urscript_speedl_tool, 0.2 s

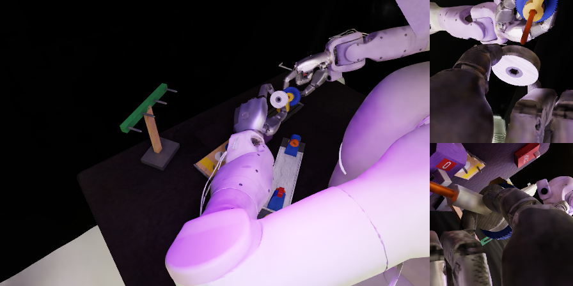R 261 508 665, -37 77 -52, 80 -1 -60, 14, tips -52 -85 193, -48 -103 193, -28 -77 100, -9 -79 93, 10 -87 83. L 170 443 543, 63 33 70, -55 -43 71, 43, tips -53 71 198, -53 127 200, -23 75 103, -3 77 97, 16 85 87. Camera 703, 0 75 66, 100 1 0

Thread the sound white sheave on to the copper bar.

speedl(in_tool([0.000, 0.000, 0.000, 0.00, 0.00, 0.00]), a=5) # right
rq_move(255) # right
set_thumb([0.000, 0.000, 0.000]) # right
set_index([0.000, 0.000, 0.000]) # right
set_middle([0.000, 0.000, 0.000]) # right
set_ring([0.000, 0.000, 0.000]) # right
set_little([0.000, 0.000, 0.000]) # right
speedl(in_tool([0.002, 0.000, 0.018, 0.00, 0.00, 0.00]), a=5) # left
rq_move(255) # left
set_thumb([0.000, 0.000, 0.000]) # left
set_index([0.000, 0.000, 0.000]) # left
set_middle([0.000, 0.000, 0.000]) # left
set_ring([0.000, 0.000, 0.000]) # left
set_little([0.000, 0.000, 0.000]) # left
